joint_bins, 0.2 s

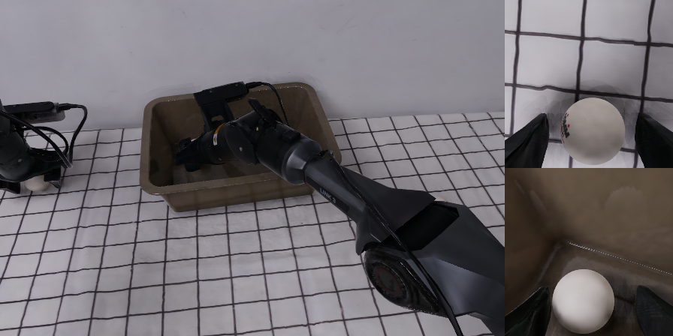R joints 36 161 -147 -1 32 10, 559 114 24, 58 43 -69, 50 -86 -13, 58. L joints 10 130 -95 -1 40 0, 504 396 18, 31 11 -95, 18 -98 -6, 62. Camera 19 16 544, 69 1 -73, -2 -100 -4

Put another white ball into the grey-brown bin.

128 104 159 126 123 129 161 128 128 129 128 127 128 133
